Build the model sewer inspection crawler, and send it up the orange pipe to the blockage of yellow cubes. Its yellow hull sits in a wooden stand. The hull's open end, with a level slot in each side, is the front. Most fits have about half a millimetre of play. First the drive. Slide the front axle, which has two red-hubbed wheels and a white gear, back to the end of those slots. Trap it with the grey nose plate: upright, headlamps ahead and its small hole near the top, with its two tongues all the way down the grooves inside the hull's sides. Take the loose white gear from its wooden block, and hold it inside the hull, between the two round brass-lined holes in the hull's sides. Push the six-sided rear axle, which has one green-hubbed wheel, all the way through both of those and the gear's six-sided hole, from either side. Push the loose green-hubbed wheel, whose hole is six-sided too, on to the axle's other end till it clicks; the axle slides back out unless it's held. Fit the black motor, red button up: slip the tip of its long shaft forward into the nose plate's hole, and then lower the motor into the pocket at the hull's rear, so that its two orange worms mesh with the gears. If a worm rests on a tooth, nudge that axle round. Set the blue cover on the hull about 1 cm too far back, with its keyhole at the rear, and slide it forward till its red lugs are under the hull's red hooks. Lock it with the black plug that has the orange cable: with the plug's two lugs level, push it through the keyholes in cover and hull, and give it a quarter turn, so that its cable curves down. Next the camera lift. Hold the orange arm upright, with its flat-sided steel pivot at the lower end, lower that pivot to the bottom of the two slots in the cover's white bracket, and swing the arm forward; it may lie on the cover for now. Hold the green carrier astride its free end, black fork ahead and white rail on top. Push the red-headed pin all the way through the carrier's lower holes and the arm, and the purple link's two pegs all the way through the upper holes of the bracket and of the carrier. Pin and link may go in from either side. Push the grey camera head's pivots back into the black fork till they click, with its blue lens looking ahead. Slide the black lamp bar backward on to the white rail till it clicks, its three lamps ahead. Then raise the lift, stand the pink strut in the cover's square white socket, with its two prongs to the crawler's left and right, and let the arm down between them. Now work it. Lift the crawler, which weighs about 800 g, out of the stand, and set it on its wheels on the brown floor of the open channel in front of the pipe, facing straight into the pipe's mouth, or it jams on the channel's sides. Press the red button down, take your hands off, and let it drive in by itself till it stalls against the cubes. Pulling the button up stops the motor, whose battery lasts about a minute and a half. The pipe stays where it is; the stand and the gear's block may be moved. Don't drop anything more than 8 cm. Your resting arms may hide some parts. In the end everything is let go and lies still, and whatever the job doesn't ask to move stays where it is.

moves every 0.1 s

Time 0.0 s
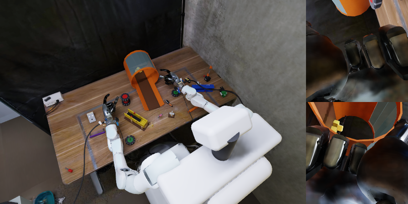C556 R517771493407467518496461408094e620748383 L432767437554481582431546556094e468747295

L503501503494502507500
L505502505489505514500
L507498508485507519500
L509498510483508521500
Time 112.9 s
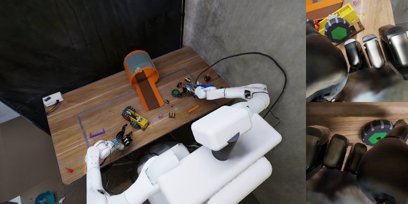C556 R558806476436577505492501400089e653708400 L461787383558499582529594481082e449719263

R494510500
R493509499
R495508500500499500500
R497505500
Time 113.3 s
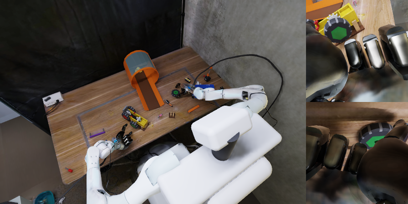C556 R556809476436576505493501400089e651712400 L461787383558499582529594481082e449719263

R497505500
R495506499
R495507499e497511497
R497505499e498509496
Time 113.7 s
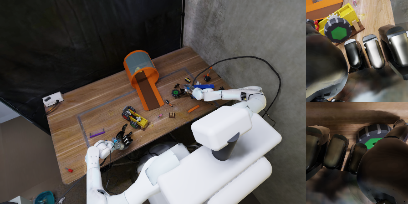C556 R554811476436576505494501400089e650714400 L461787383558499582529594481082e449719263

R500503499499500500460
R501502499500500499460
R503502500500500499460
R503503500500500499460
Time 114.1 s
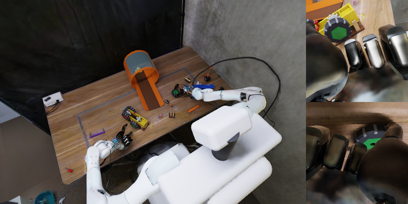C556 R553811476435576505494501400068e649715400 L461787383558499582529594481082e449719263

R503503500500500499460
R503503500500500499460
R503503500
R503503499
R503503499
R503503499
R503503499
R503503499
R503503499
R503503499
R500484497498501499490 L501510508504499506500
R497465495496502500490 L501521517508499511500
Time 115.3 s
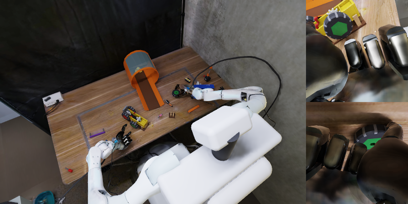C556 R554809474437577503492497400068e649713400 L459790385557501582522596484082e450721263

R478456487487505503490 L510515521507499507460
R463457480480509505490 L514507522504499503460
R452465473476511506490 L509501515502500502460
R448470472475511507490 L504499507501500501460
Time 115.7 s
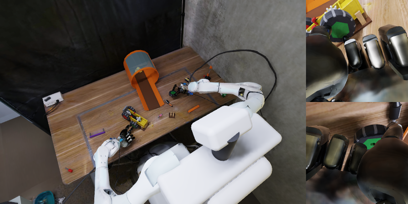C556 R543798463433573489479466408068e645712405 L463794391556500583517598489013e453727265

R447475472475511507490 L501499502501500500474
R449478474475512507490e455524514
R450481474474512507490
R451484473474512506490
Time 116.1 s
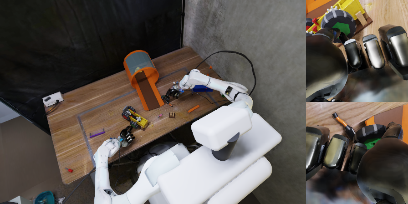C556 R526793450425561475468433433068e628720410 L463794392556499583517598489000e453727265

R451488473474512506490
R452490474474512506490
R456496475474513505490
R457500473473513505490
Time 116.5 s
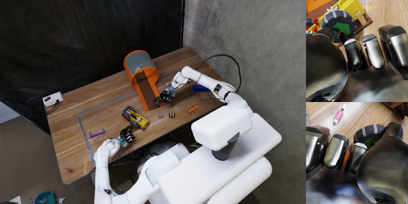C556 R508790437416544469465412469068e613723413 L463794392556499583517598490000e453727265

R457503471473512504490e468501503
R458504472474512504490e471498503
R465507477479510503490
R470510478481509503490
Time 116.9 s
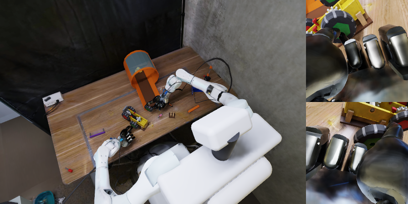C556 R493792426409528470469405507068e602724413 L463793392556499583517598490000e453727265

R473508477486506502490
R477507477491504501490e490500499
R487503486496501501490e497496503
R498502496
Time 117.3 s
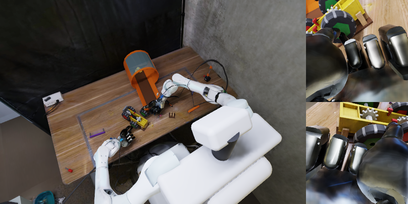C556 R485794419407523471471406520068e597725412 L463793392556499583517598490000e453727265

R501500504
R500499503
R500499502
R500499502
